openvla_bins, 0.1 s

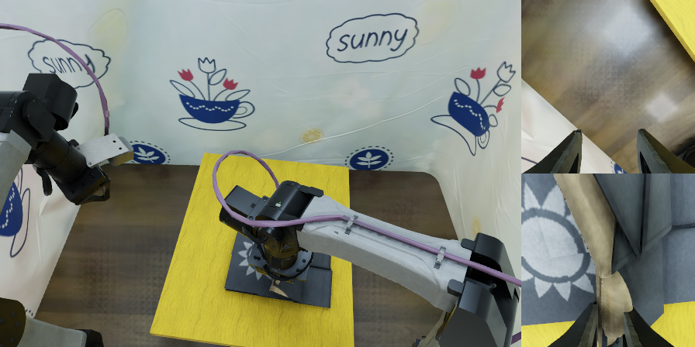R 38 186 665, 3 53 85, 95 24 -19, 15. L -308 29 649, 8 43 90, 67 64 -36, 36. Camera 807, 0 -60 -80

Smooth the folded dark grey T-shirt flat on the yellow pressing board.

129 128 128 128 128 128 0 128 128 128 128 128 128 103
